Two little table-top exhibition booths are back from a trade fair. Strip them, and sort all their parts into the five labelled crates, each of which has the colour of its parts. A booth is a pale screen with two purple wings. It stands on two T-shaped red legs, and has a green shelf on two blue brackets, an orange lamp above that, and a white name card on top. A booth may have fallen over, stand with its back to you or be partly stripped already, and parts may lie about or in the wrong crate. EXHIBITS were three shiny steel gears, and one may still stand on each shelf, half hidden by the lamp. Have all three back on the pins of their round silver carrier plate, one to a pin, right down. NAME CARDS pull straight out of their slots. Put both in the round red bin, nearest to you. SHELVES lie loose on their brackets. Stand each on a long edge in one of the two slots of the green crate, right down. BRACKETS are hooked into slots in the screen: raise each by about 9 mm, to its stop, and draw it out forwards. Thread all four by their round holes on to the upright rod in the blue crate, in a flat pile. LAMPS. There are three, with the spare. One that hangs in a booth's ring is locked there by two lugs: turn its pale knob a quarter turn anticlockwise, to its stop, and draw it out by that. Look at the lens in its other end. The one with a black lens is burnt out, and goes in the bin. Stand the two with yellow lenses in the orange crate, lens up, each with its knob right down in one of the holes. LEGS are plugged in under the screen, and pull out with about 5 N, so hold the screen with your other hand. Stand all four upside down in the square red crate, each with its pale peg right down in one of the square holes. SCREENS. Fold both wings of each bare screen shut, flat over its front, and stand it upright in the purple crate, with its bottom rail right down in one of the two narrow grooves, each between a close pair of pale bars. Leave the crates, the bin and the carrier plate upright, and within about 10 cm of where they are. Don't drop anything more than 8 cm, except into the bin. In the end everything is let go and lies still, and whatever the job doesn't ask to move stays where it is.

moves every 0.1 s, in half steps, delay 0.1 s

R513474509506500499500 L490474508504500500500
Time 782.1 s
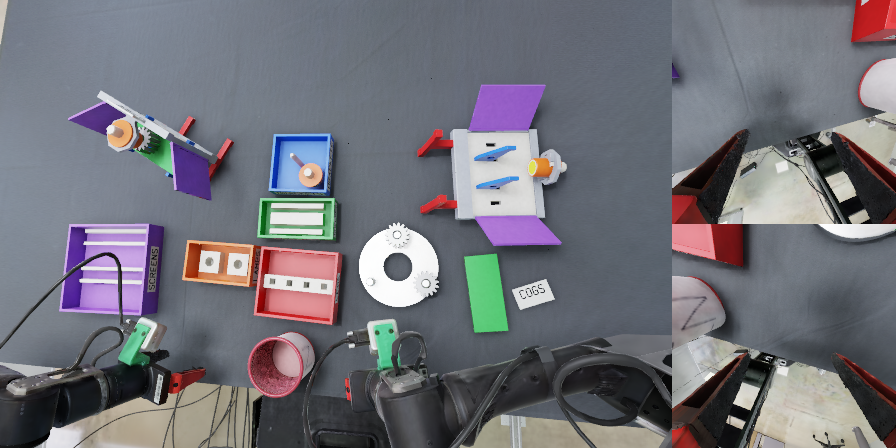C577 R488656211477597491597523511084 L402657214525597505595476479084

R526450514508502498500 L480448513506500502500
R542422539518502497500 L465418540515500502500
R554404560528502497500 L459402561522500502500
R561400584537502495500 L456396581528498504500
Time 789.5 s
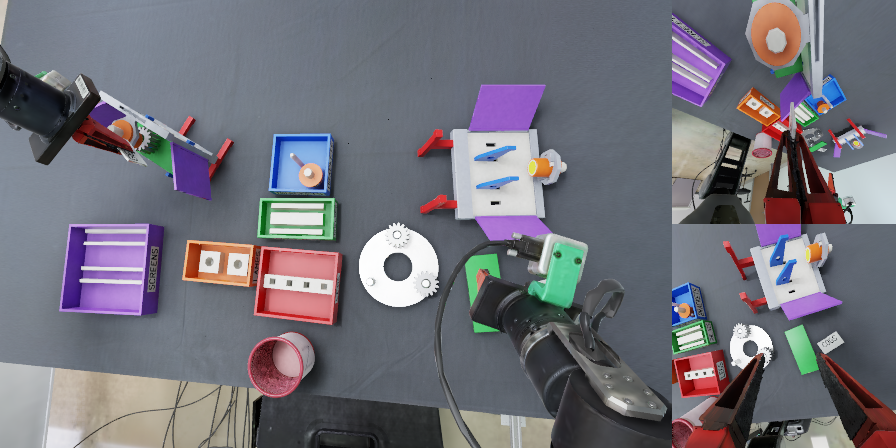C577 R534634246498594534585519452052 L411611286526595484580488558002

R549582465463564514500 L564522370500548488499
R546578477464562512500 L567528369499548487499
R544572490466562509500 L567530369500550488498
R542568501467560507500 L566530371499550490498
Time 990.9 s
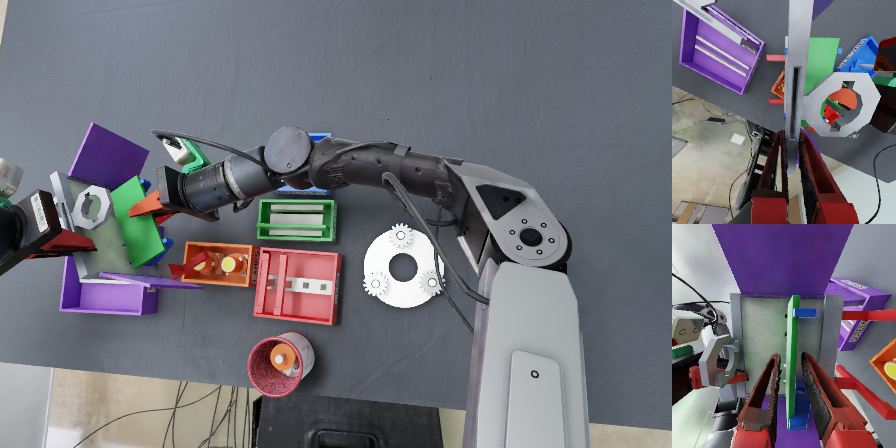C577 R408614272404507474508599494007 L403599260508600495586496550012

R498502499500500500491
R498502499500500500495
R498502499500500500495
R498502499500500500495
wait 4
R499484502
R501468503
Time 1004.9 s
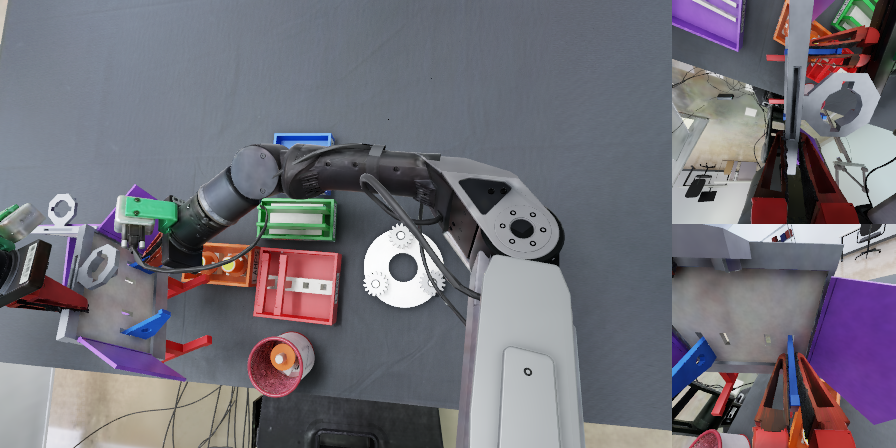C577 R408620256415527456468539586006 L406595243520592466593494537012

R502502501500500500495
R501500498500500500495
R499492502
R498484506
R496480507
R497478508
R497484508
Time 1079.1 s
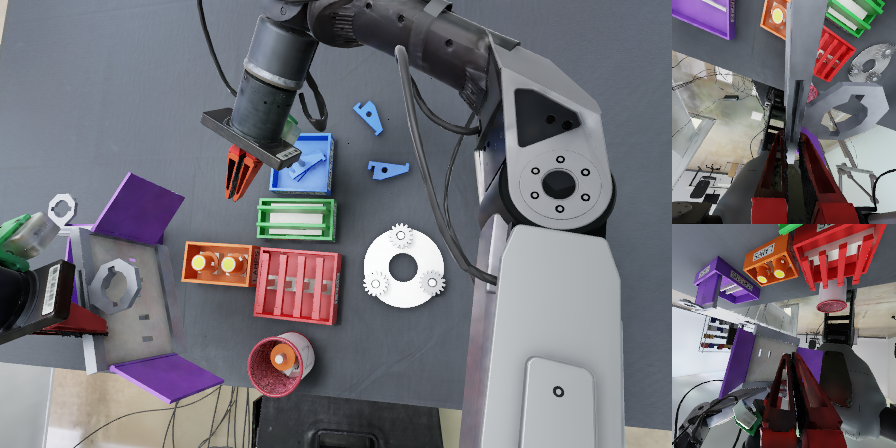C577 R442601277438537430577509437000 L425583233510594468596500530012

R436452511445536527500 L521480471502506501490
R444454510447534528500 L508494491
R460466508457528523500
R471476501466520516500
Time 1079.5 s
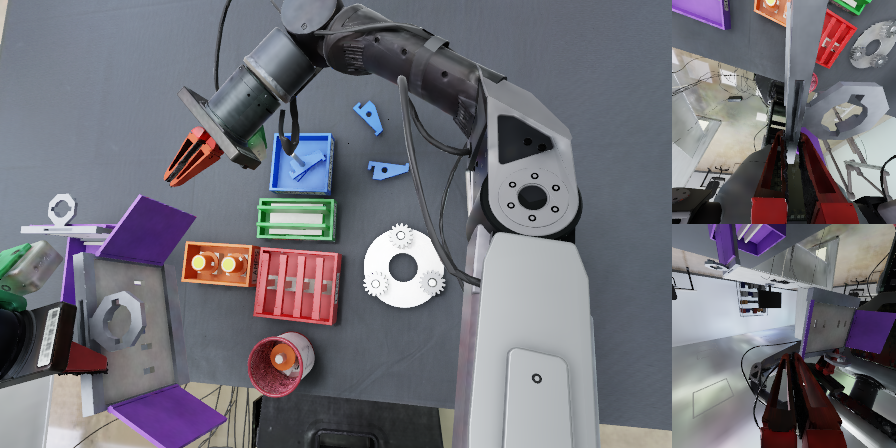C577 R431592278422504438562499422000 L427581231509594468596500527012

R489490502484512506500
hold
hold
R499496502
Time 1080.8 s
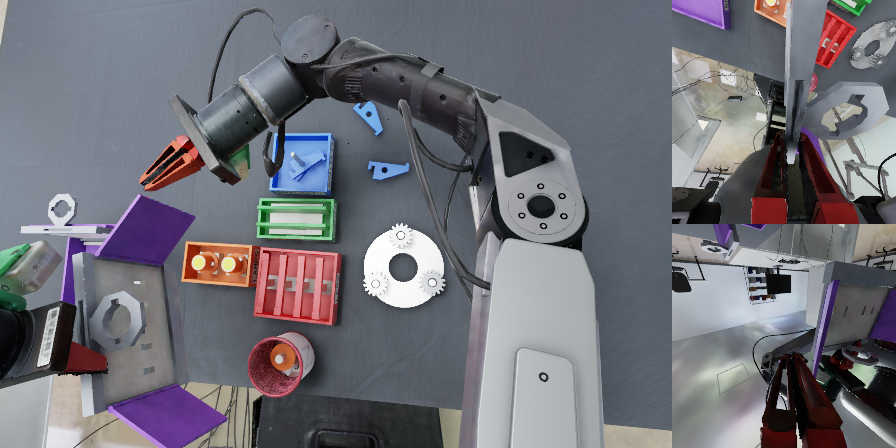C577 R426591275418498443557495418000 L427581231509594468596500528012

R496502469
R515500462
R541500458
R558502457
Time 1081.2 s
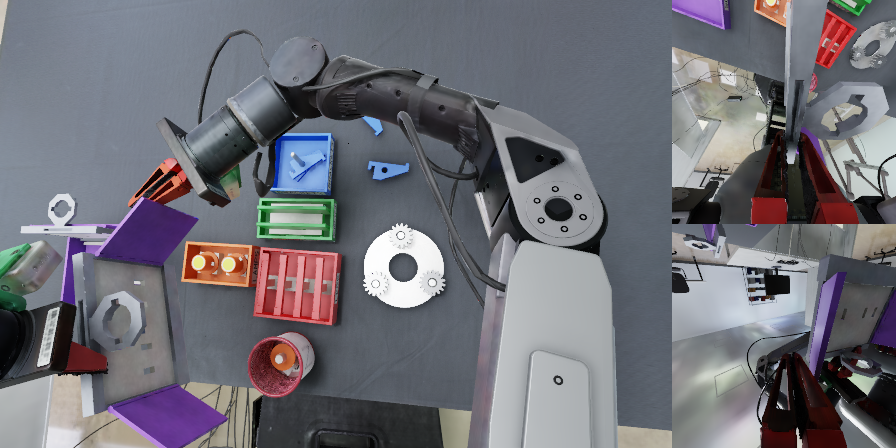C577 R427590268419498442558495419000 L427581231509594468596500528012

R554502449
R544502442
R520500435
R505500432
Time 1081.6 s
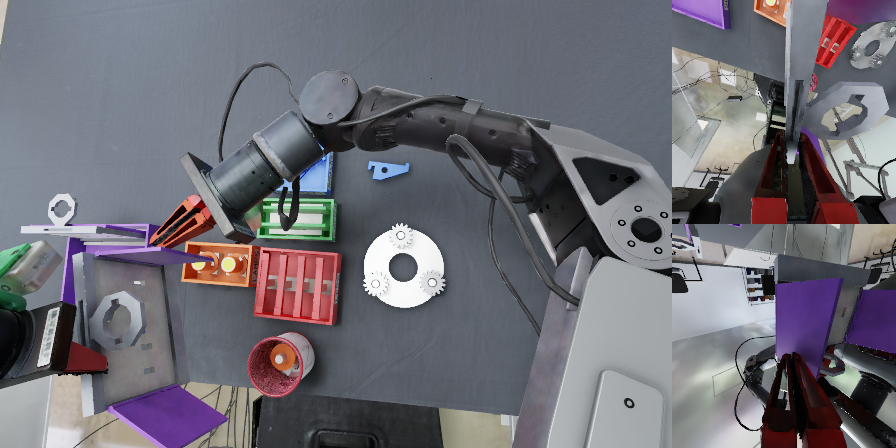C577 R434589255418498443557495418000 L427581231509594468596500528012

R483500434
R467498436
R462500452
R462500464
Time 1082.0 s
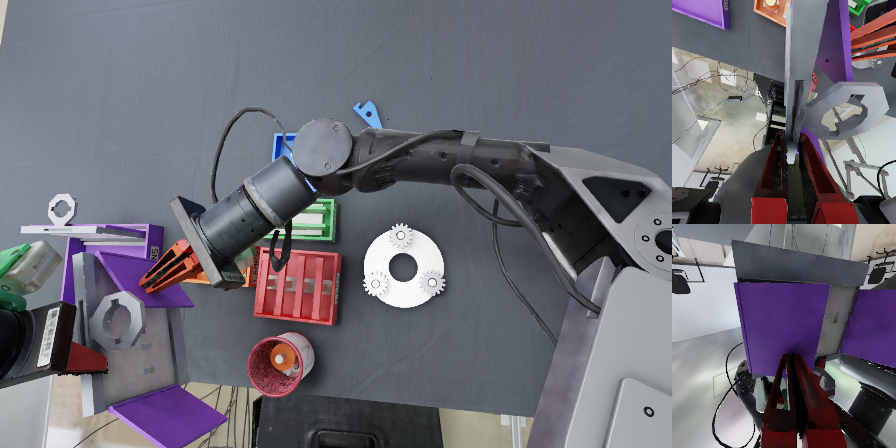C577 R430589246417499444556494417000 L427581231509594468596500528012

R473500478
R486500484
R495500492
R496500495
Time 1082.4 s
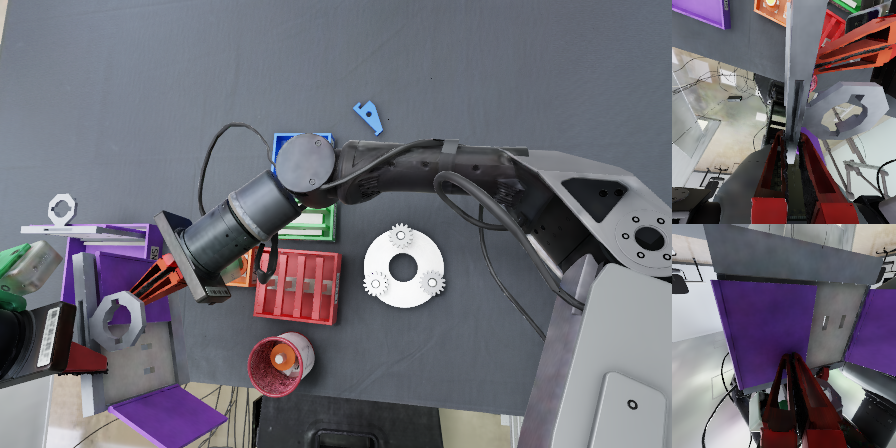C577 R427589244418498443557494418000 L427581231509594468596500528012

R496500495
R496502495
R496502495
hold
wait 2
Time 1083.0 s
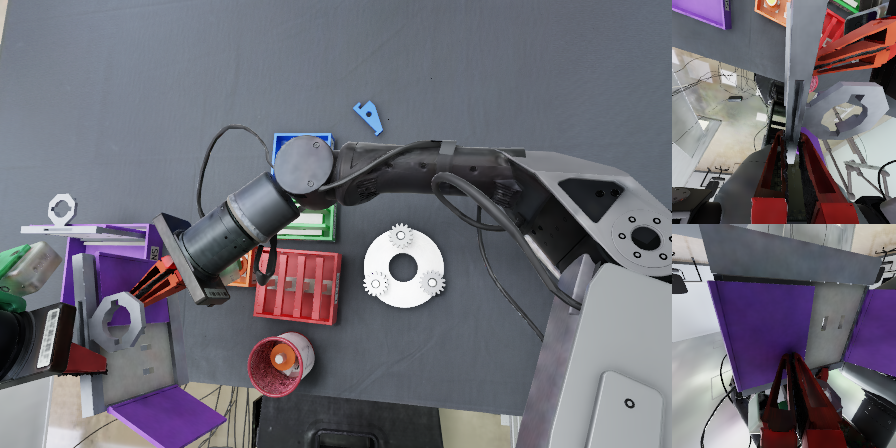C577 R426590244418498443557494418000 L427581230509594468596501527012

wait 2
R525500513
R549502527499502502500
R582510498496512510500
R602522470493522515500
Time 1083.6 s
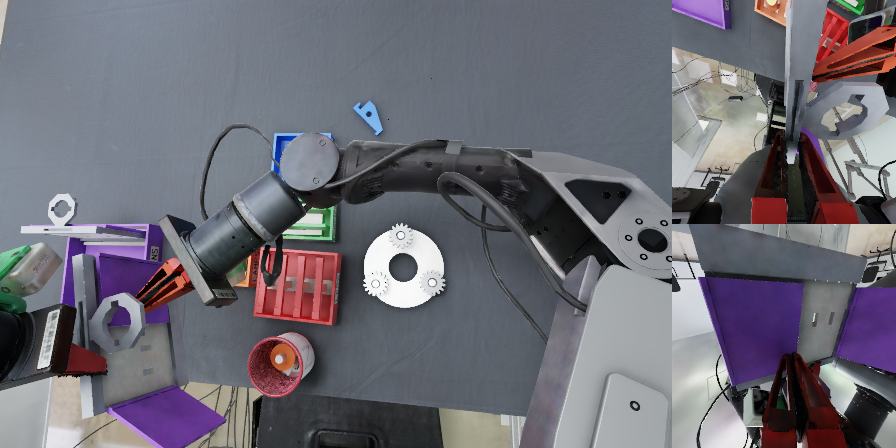C577 R432589243418495443557497418000 L427581230509594468596500527012

R613532434486524517500
R609536425484528518500
R599540411481528519500
R589544405481528519500
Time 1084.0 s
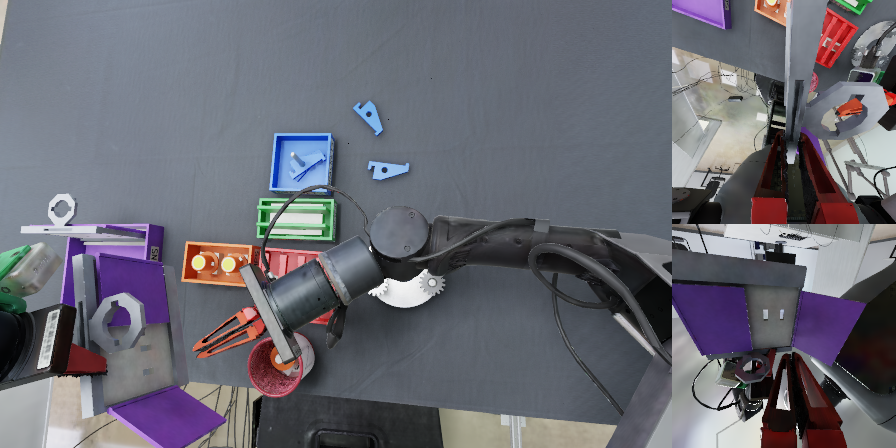C577 R452594225412475458543501410000 L427581230509594468596500527012

R557542403479528518500
R529540407478526517500
R490532423481518514500
R462524438483512513500
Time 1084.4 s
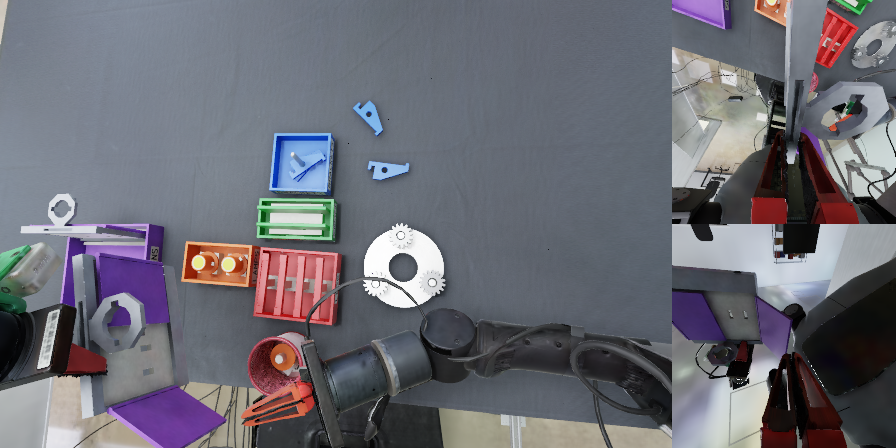C577 R456600210411463475528498404000 L427581230509594468596500527012

R449514461487506509500
R445506475491502506500
R443488485
R442472487
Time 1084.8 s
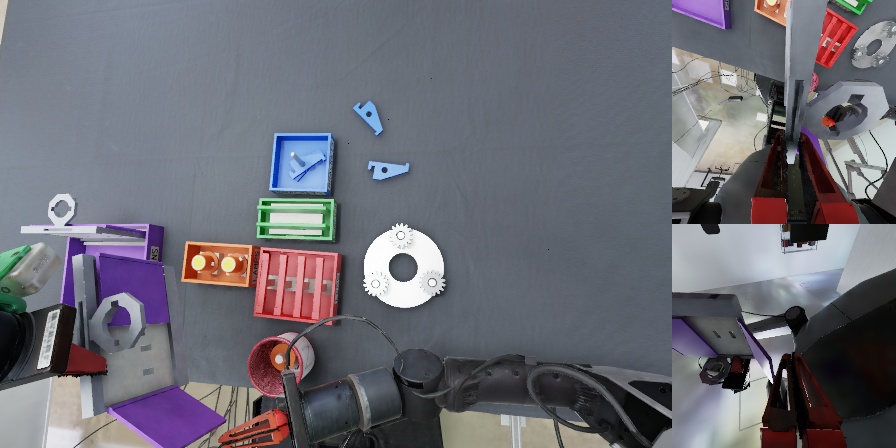C577 R446602205411460480524494403000 L427581230509594468596500527012

R465470504
R488478523
R512494548
R530504562
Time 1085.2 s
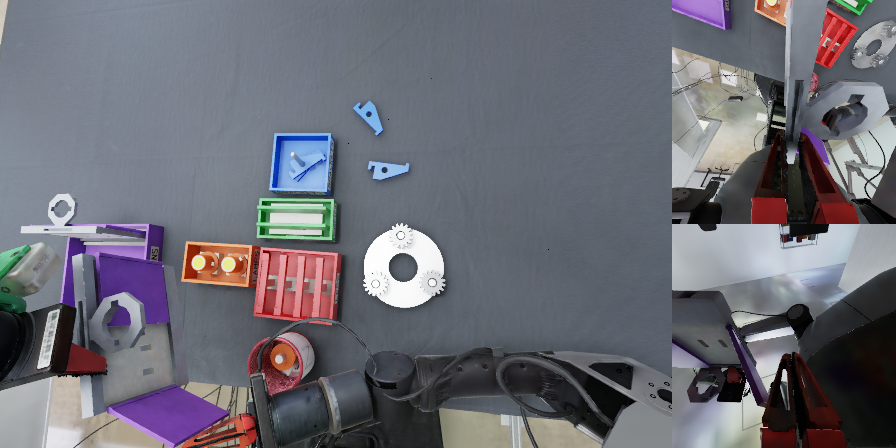C577 R442597207413456479527493404000 L427581230509594468596500527012

R527510574
R518510580505504496500
R500508578
R488506575
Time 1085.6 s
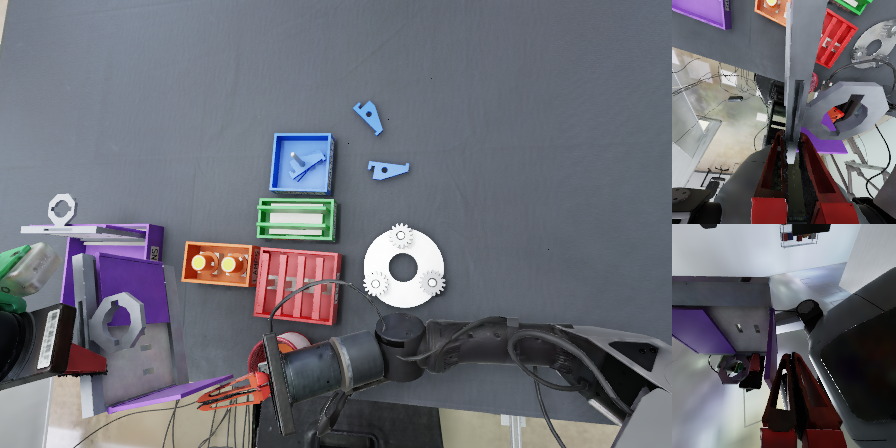C577 R445599221412458480525494404000 L427581230509594468596500527012

R470504566
R455500556
R445498541
R441496526
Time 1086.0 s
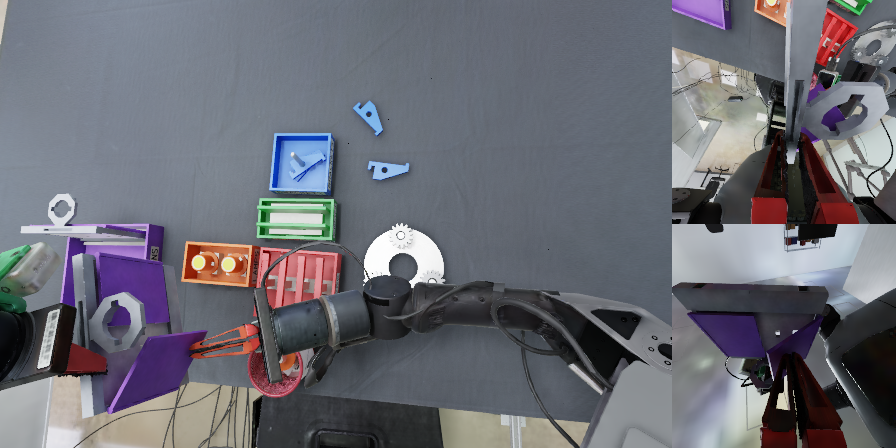C577 R437600231411458480525494403000 L427581230509594468596500527012

R448498512
R455500504
R475500503
R489500502
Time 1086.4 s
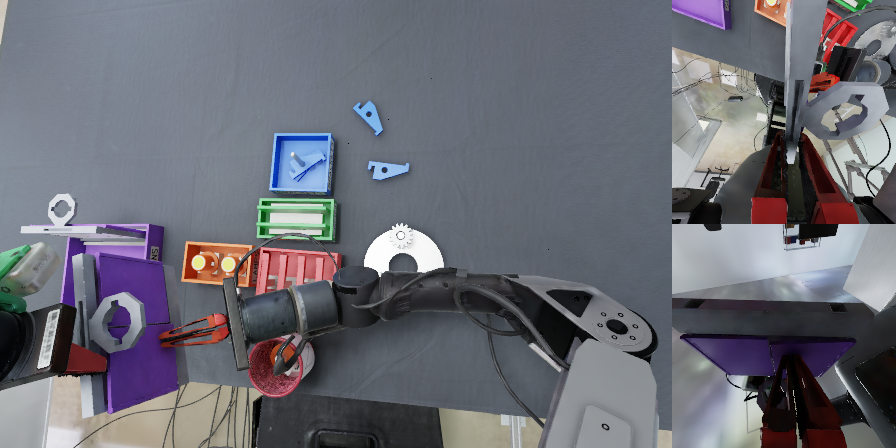C577 R429600232412458479526494404000 L426581230508594468596501527012

R500502504
R501502506
R501502506
R500502504
R500502504
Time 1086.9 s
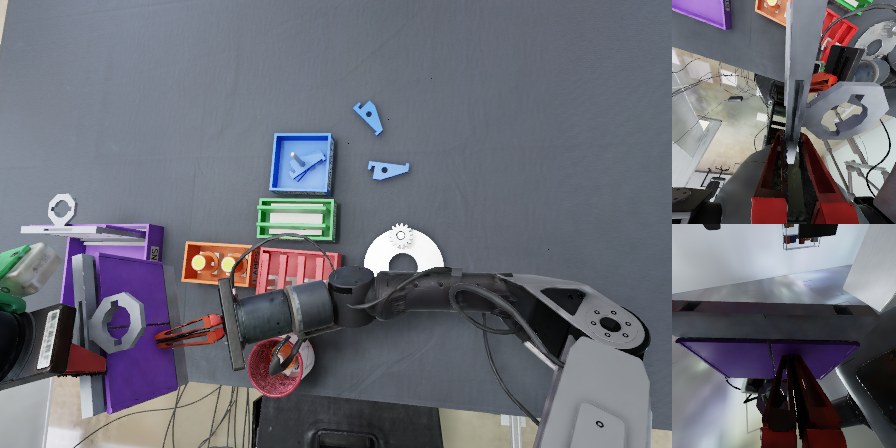C577 R429600232412458479526494403000 L426581230508594468596501527012

hold
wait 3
R526512507498500499500 L474516507503486499490
R550524515499500497500 L451532514504472498490
R572546543501506477500 L413554521507454497490
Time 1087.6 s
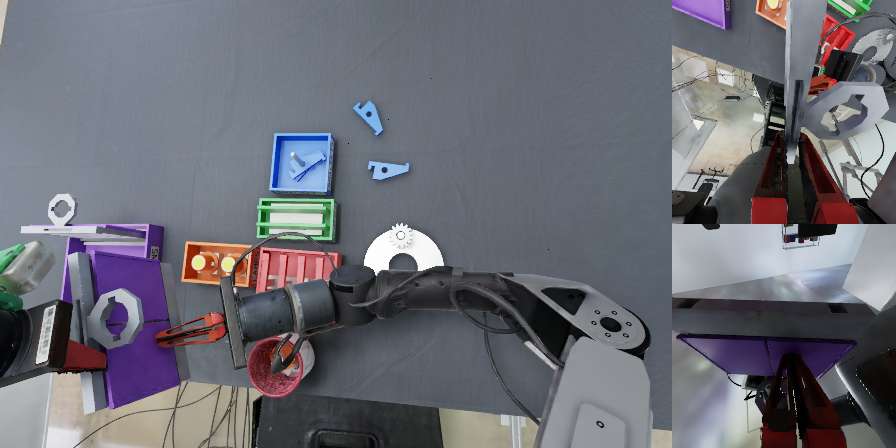C577 R433602234411459478527493404000 L421585233514595473592498540012

R584564570505512456500 L394568525508442495490
R586566585508514446540 L381574524509436494490
R583562589509514444540 L378576524509434496490
R575556583510514447537 L377576521509434496490
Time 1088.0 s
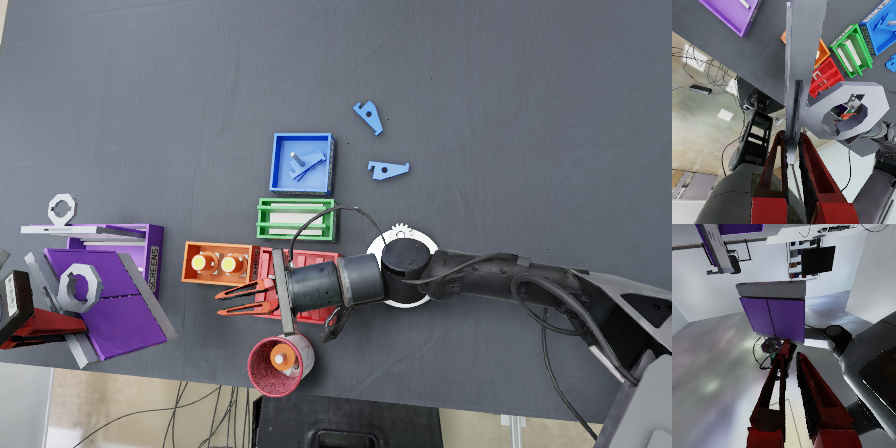C577 R444614246402489482519487403030 L403597238525596487570491571012

R568550579510512452517 L376578520508434495490
R564544571510510454505 L376578520508434495490
R559542568509510456500 L377578519507432497490
R562544570508510453500 L386572515505438496490
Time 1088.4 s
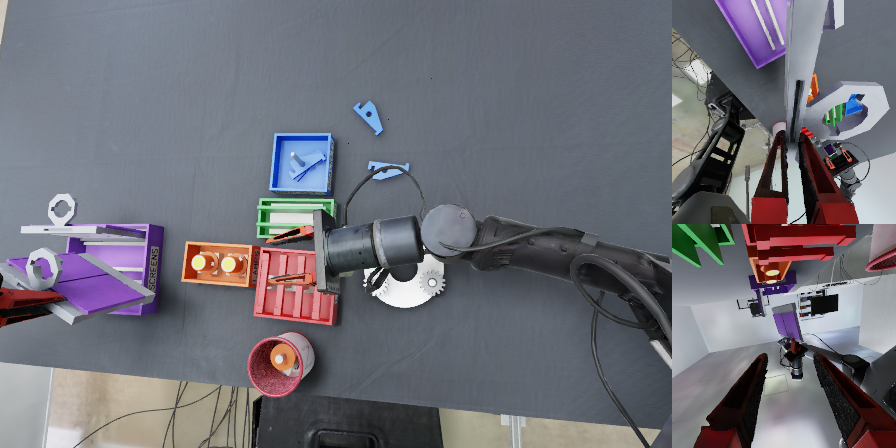C577 R455625260403523490507485401046 L380612244530595508533482593012

R564548571508508450500 L393566512505442496490
R568552579510508447500 L417558507504456498490
R571558586509508442500 L438550501500470500490
R572560588508510439500 L469542497497484501490
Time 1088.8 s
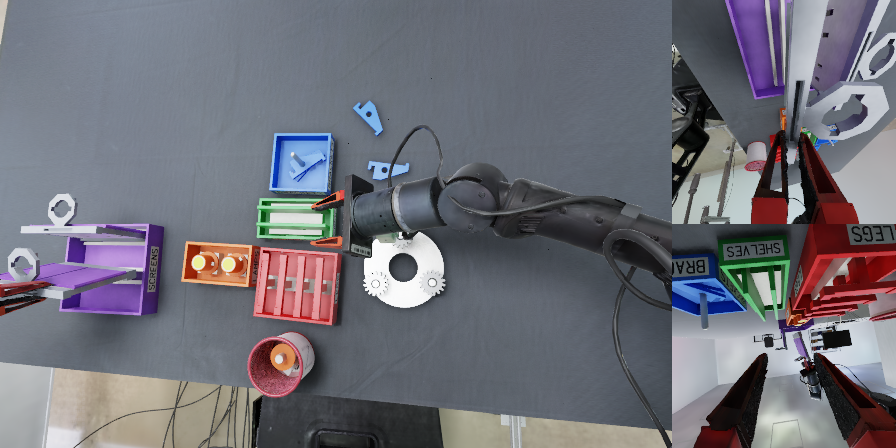C577 R470638275419559497495487401046 L365622247528594520504477597012

R566558590508508439500 L488538497499494502490
R561556586507508440500 L496530495
R560556585506508442500 L496524495
R544546566504506453500 L497518498
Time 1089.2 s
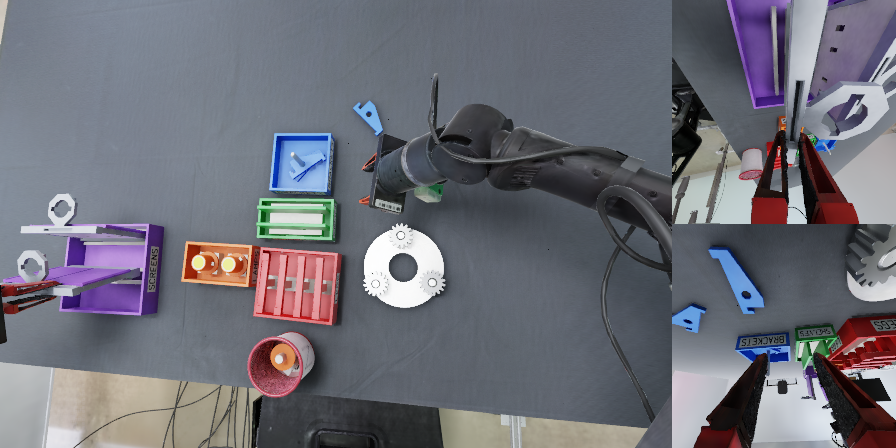C577 R487653294456590506483497402046 L363628247528594521502477597012

R530536550504504464500 L497516498
R510518525502500482500 L499510497
R497506508 L499506497
R500500500
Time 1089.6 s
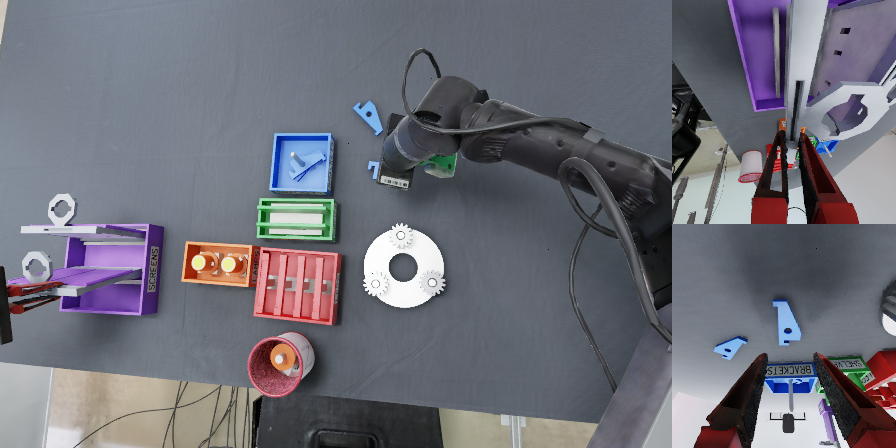C577 R489656299466594507482501402046 L363629247528594521501478597012

hold
R506500499
R506500499
hold
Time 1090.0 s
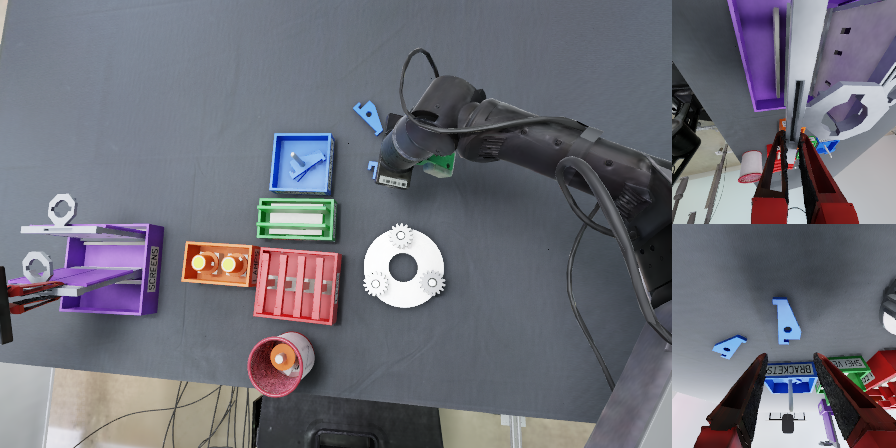C577 R489656299466594507482501402046 L363630247527594521502478597012

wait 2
L497504498
L493506496499498502490
L492506497
L497506498
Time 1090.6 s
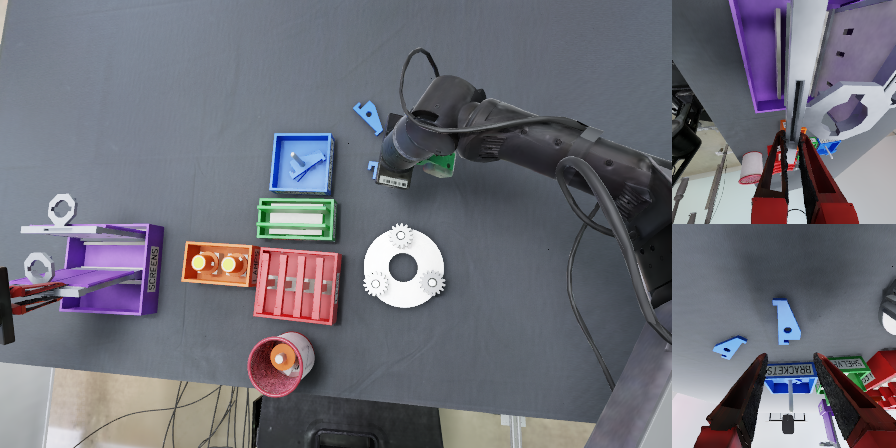C577 R489656299467594507482501402046 L363630246527594521501478598012

L500504500
L502504501
L502504501
L502506501
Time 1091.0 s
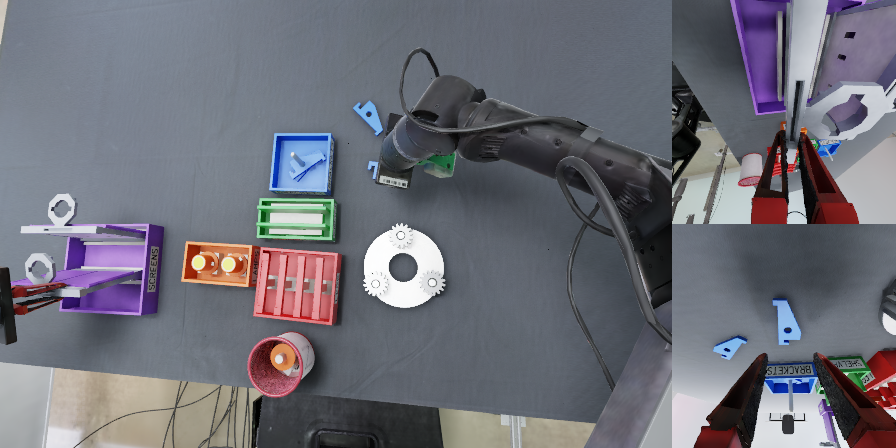C577 R489656299467594507482501402046 L363631246526594521501478598012

L502504501
L500504500
L500506500
L500500500
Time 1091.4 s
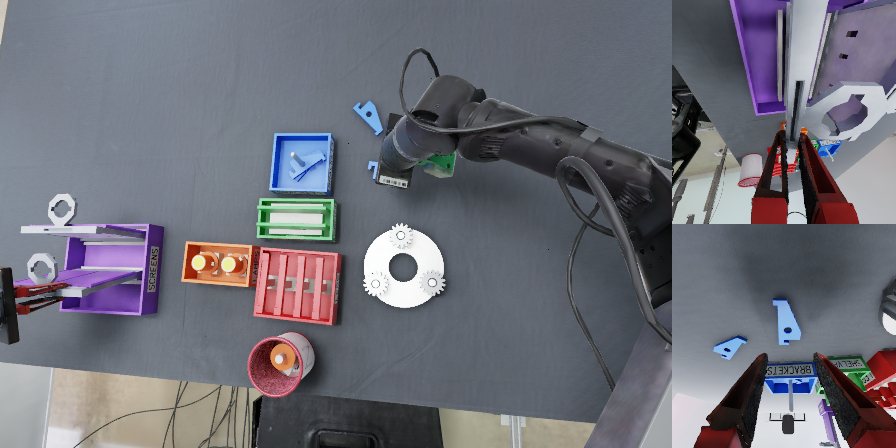C577 R489656299467594507482501402046 L363632246527594521501478598012

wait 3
L500500496
L498500492
L496500491
L496500491
L496502488
L496502491
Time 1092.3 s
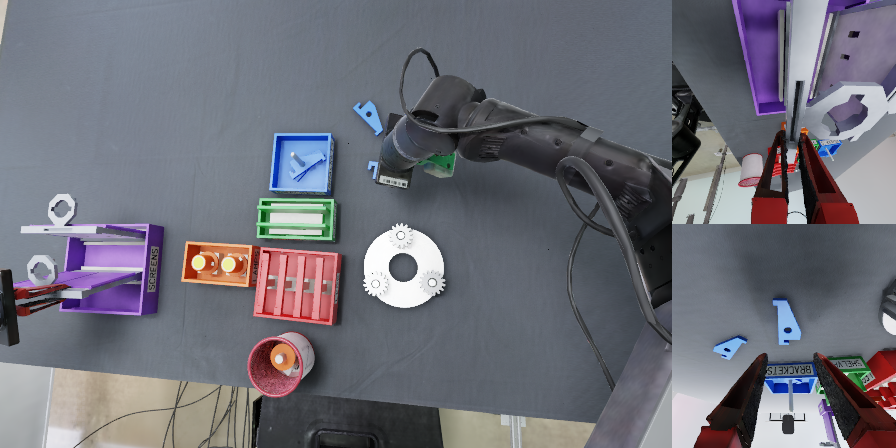C577 R489656299467594507482501402046 L363632245526594521501478598012

L496500491
L498500496497500498490
L499502502494500498490
L501502506493500500490
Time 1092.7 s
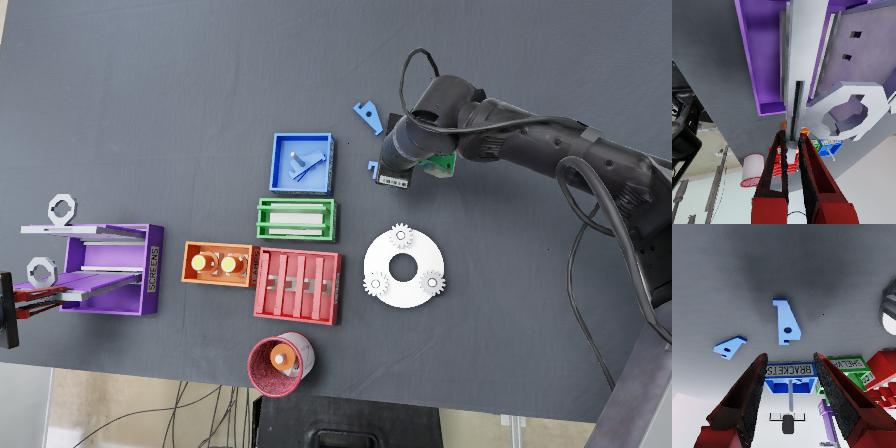C577 R489656299467594507482501402046 L362632245527594520501478598012

L504502505491500499490
L502504504488500500490
L501504506488500500490
L502504504490500501490
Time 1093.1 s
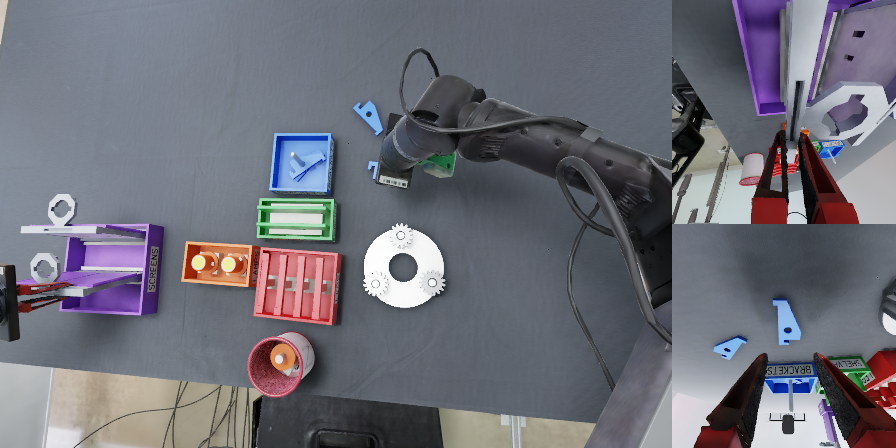C577 R489656299467594507482501402046 L363633247527595515501484599012

L502504504490500501490
L501502506488500500490
L501502506488500500490
L501502506490500501490
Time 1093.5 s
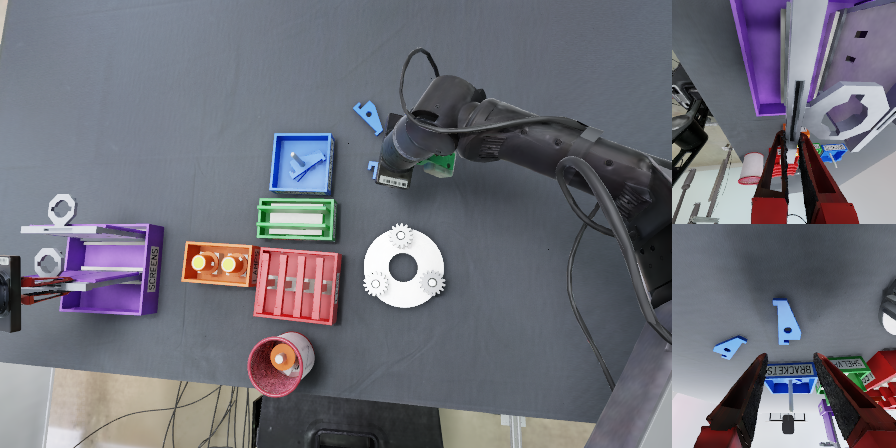C577 R489656299467594507482501402046 L363634249527596510501489599012

L501504506491500499490
L503502507491500499490
L503502507490500501490
L503502507490500501490
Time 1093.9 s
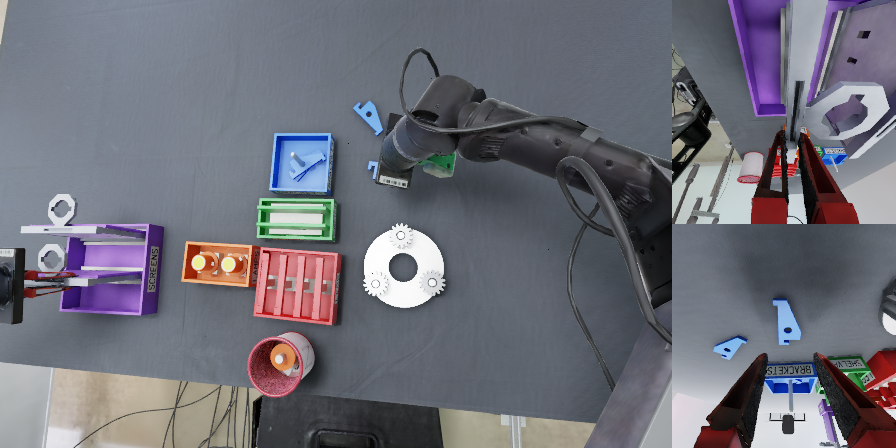C577 R489656299467594507482501402046 L363635250526596505501494600012

L501504506493500500490
L501506503
L501508503496500500490
L500510504
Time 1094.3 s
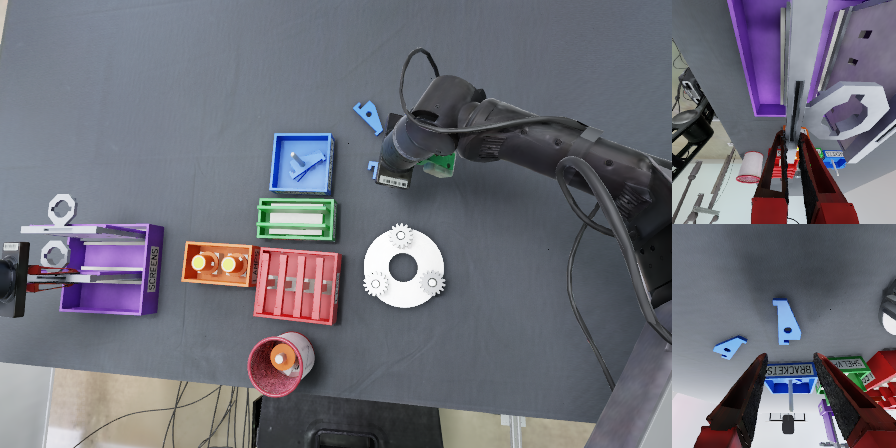C577 R489656299467594507482501402046 L363635251526596502501498600012

L501508503
L500508500
L500500500
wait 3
R507510497 L502500501501500498514
R516518494 L502500501501500498507
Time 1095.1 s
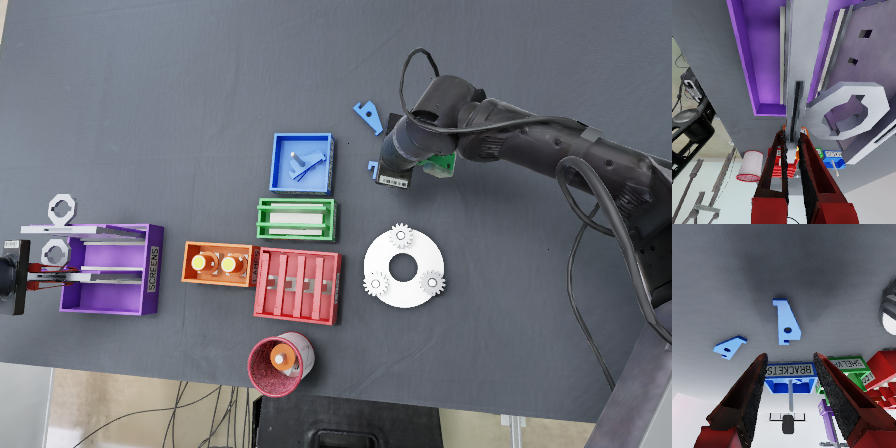C577 R489656299467594507482501402046 L363635252527596501501498600013

R512524493 L494482498
R507528493 L488462497
R495542497 L484450499
R486556500 L480448502
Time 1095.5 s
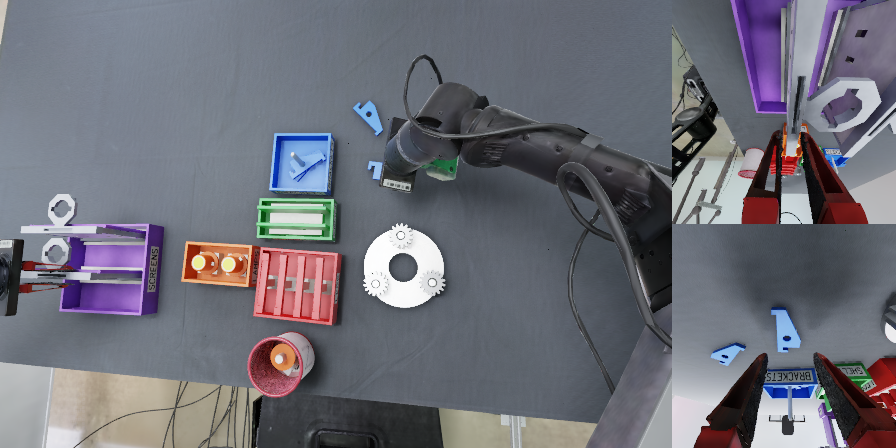C577 R492662299467594508481502402046 L361630252527596501501499600018

R481554497 L487468501
R473544494 L493486500
R482524495 L497494498
R490512496 L497496498
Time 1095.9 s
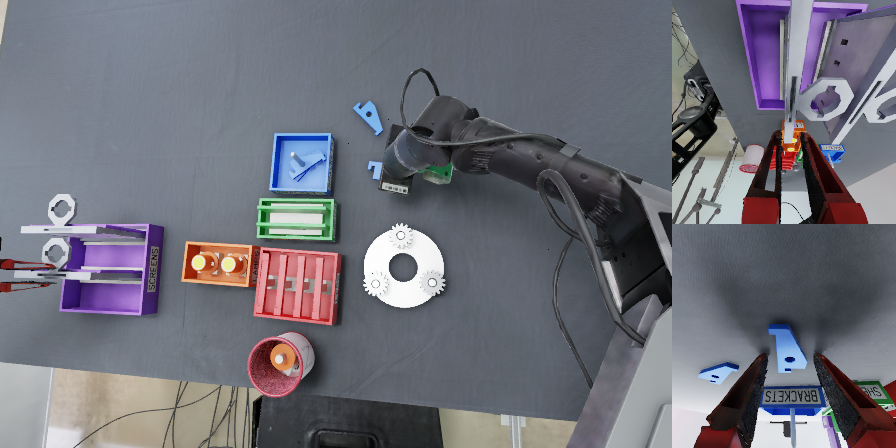C577 R489668299467594507481501402046 L360627252527596502500498600018

R494504498499498502479 L497496498
R496504500499498502479 L497496498
R497504498499500502488 L497498498
R495504497500500500494
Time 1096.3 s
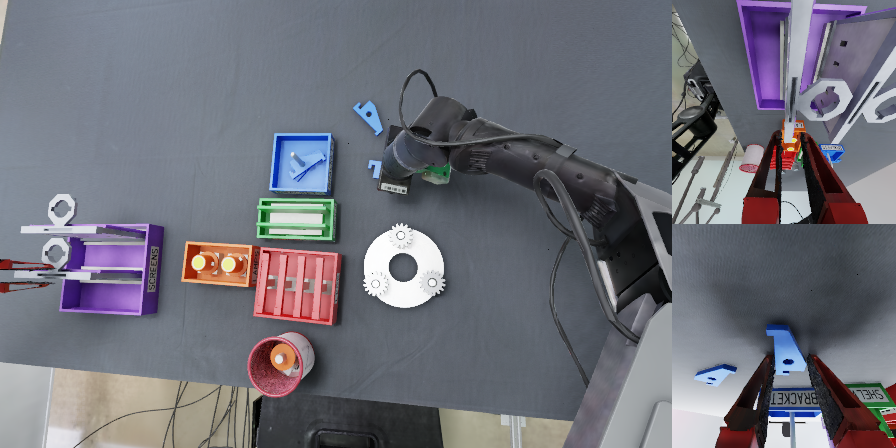C577 R489668299467594507482501402032 L360627252527596502500498600018

R495504497500500500494
R497504498499498502494
R497502498499498502504
R497502498
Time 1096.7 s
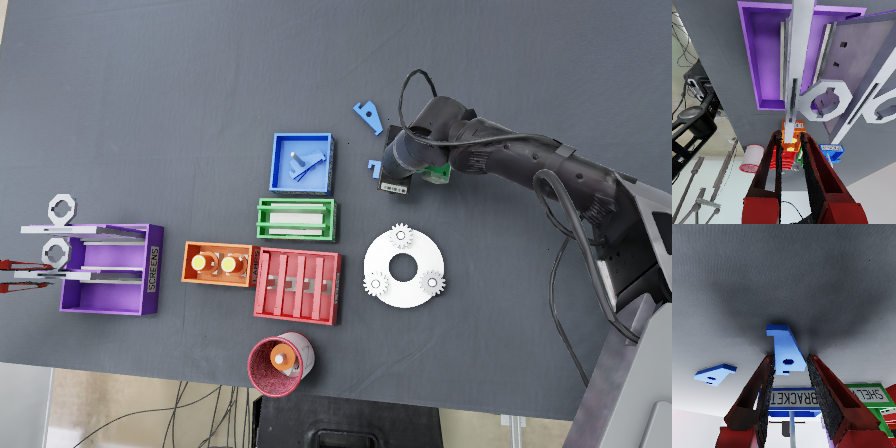C577 R489668299467594507482501402032 L360627252527596502500498600018

R498502496
R498502496
R498502496
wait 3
R500476500
R502450501498502499500
R476420508501492498500
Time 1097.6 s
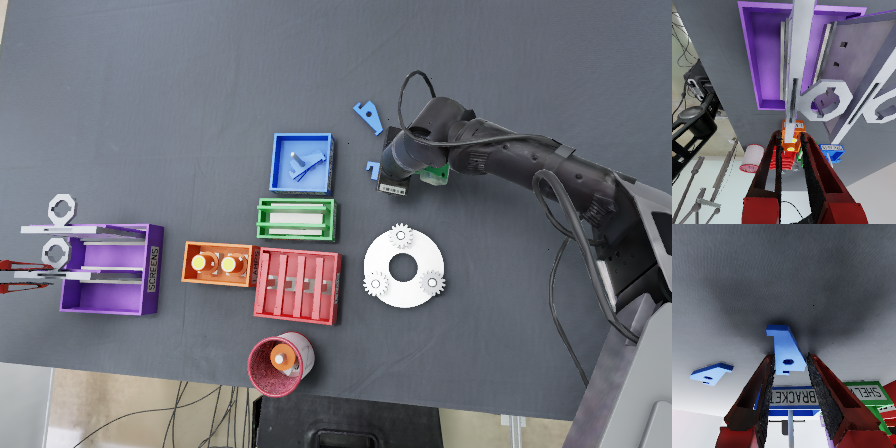C577 R487667296466594504482498402032 L360627252527596502500498600018

R448400522506482499500
R415400529507472500500
R383406527507462500500
R377418526507462500500
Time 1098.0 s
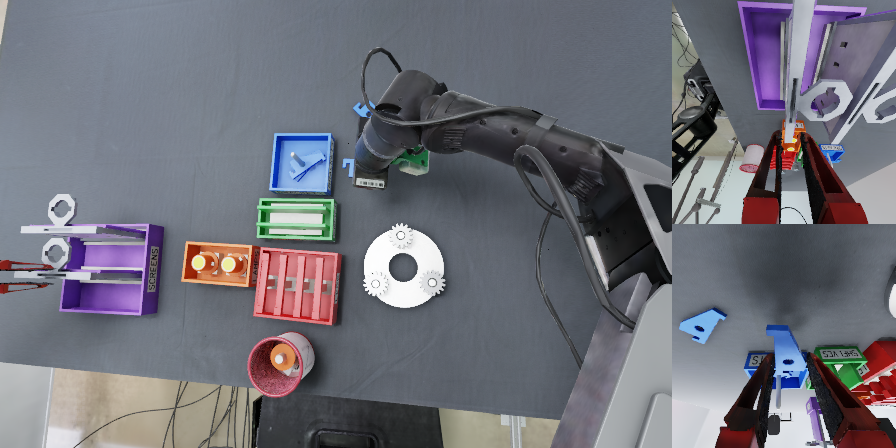C577 R471651298466594497503498400032 L360627252527596502500498600018

R382426525507466500500
R406444521504474500500
R425458517504480500500
R456484513503488499500
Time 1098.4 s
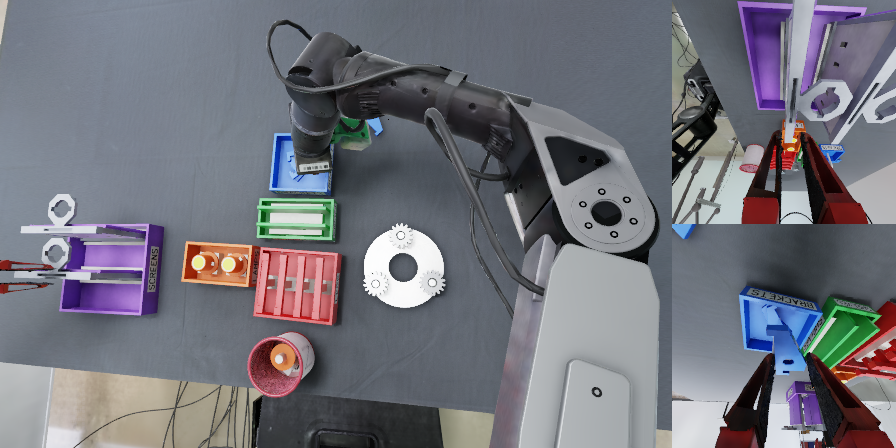C577 R455644300466594493519499402032 L360627252527596502500498600018

R478506512504494498500
R495512511
R502512508
R505506510
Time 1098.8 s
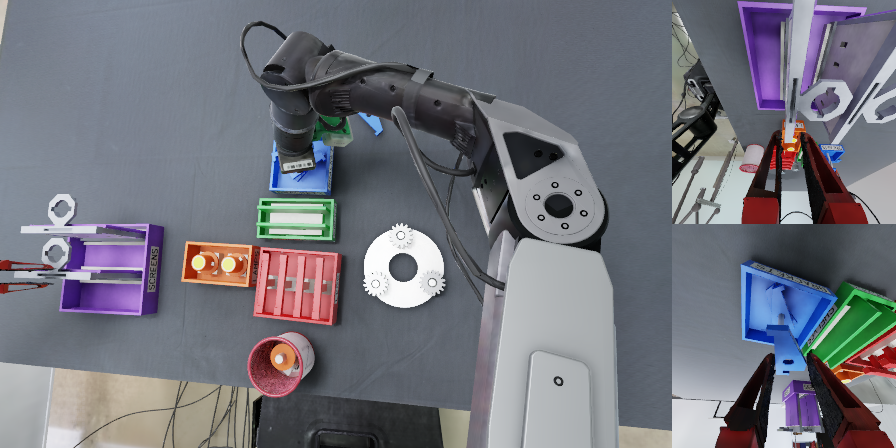C577 R451647300467594492522499402032 L360627252527596502500498600018

R506500513
R506494513
R506492513
R506490513
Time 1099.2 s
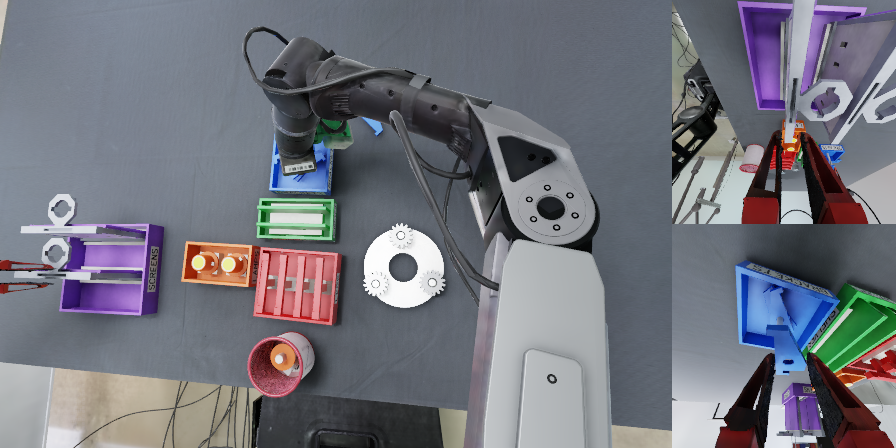C577 R451648300467594492522499402032 L360627252527596502500498600018

R506490513
R508490514
R508488514
R507490512
R506492509
R504494505
R502498504
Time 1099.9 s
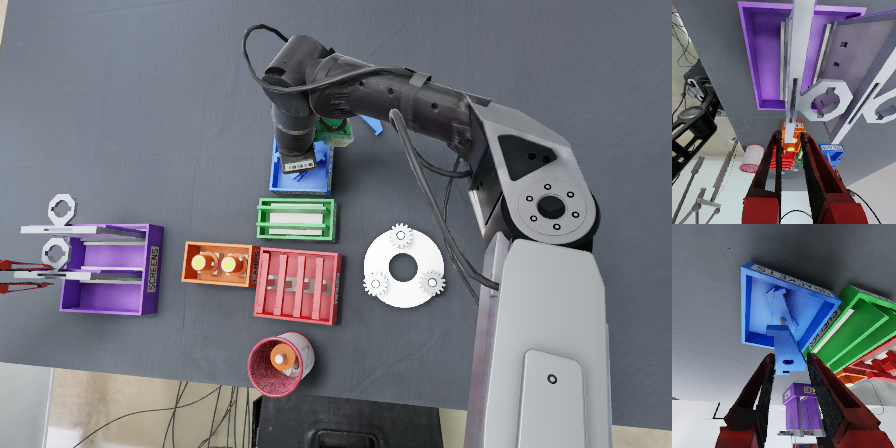C577 R451647301467594493522500402032 L360627252527596502500498600018

hold
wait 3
R499502502
R498502503499502502500
R497502505
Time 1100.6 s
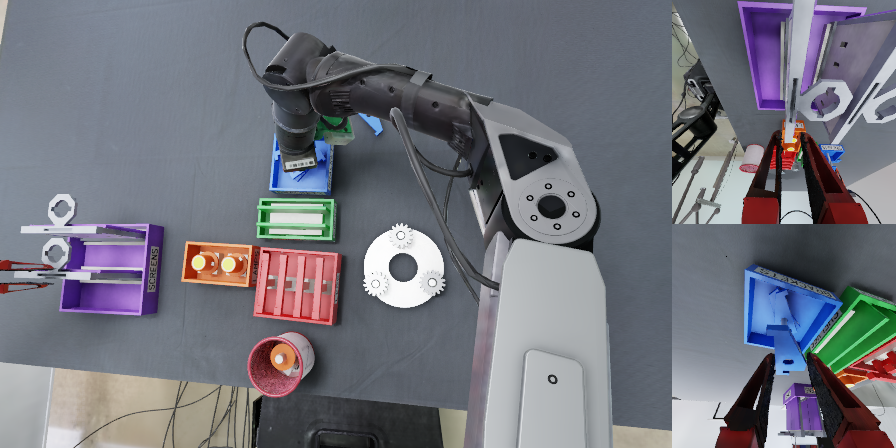C577 R452648302467594493521501402032 L360627252527596502500498600018

R497502505
R496504502
R496506500
R495508497
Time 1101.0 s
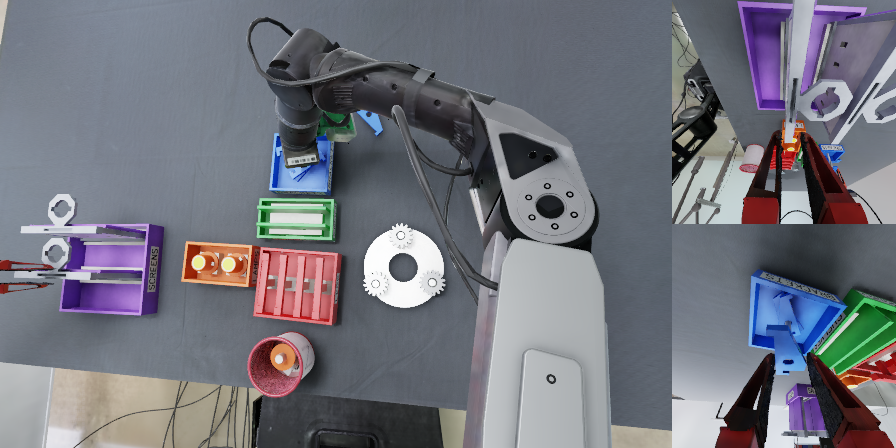C577 R452648303467594494520501402032 L360627252527596502500498600018

R495512497
R495510497
R494512494
R494512494
